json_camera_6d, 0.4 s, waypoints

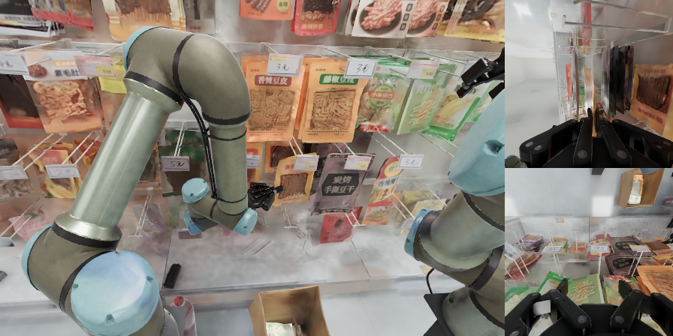R 567 -184 694, -9 48 88, -99 1 -11, 88. L 89 69 931, 90 -33 27, -42 -54 73, 5. Camera 1042, 6 -82 -57
{"right": {"position": [0.567, -0.184, 0.694], "rotation": [0.055, 0.880, -0.472, -0.994, 0.005, -0.106], "gripper": 0.088}, "left": {"position": [0.089, 0.069, 0.931], "rotation": [0.097, 0.777, 0.623, -0.417, -0.536, 0.734], "gripper": 0.005}}

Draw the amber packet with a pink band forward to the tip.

{"right": {"position": [0.567, -0.184, 0.694], "rotation": [0.055, 0.880, -0.472, -0.994, 0.005, -0.106], "gripper": 0.088}, "left": {"position": [0.089, 0.071, 0.929], "rotation": [0.099, 0.777, 0.621, -0.397, -0.542, 0.741], "gripper": 0.019}}
